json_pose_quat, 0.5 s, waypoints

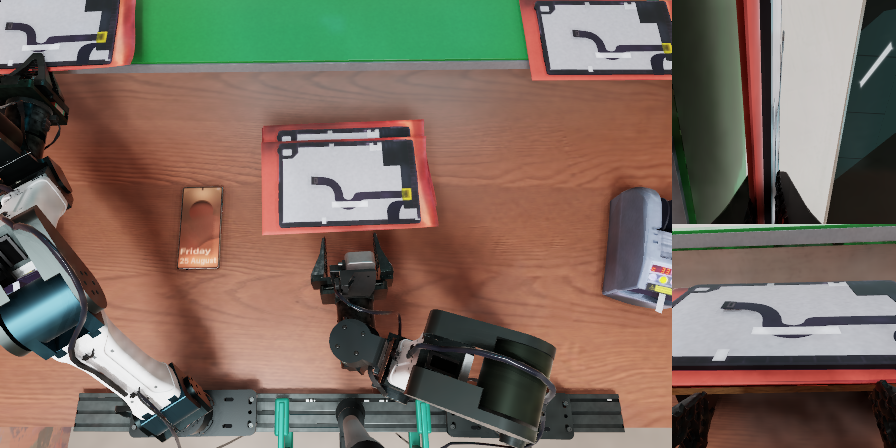R 259 5 133, 99 8 -7, 9 -100 3, 79. L 521 493 247, 100 5 -2, 2 3 100, 7. Camera 24 29 910, 33 0 -94, 1 -100 0
{"right": {"position": [0.259, 0.005, 0.133], "rotation": [0.018, -0.729, -0.042, -0.683], "gripper": 0.079}, "left": {"position": [0.521, 0.493, 0.247], "rotation": [0.489, 0.486, 0.524, 0.499], "gripper": 0.007}}

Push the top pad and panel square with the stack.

{"right": {"position": [0.286, 0.007, 0.135], "rotation": [0.019, -0.729, -0.039, -0.684], "gripper": 0.080}, "left": {"position": [0.522, 0.493, 0.246], "rotation": [0.489, 0.490, 0.519, 0.500], "gripper": 0.000}}
